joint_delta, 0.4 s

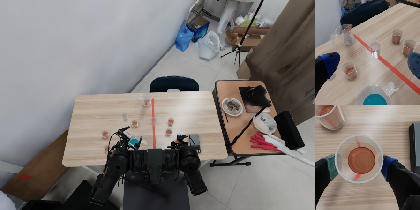R joints -29 18 -11 100 16 -15 -26, 213 -176 66, 64 -2 -77, -2 -100 1, 49. L joints 45 -32 -9 123 -11 -22 -6, 226 116 247, 80 -55 -24, -59 -79 -16, 93. Camera -171 5 1276, 50 -3 -87, -3 -100 2

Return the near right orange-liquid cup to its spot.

R505473439482454496520498
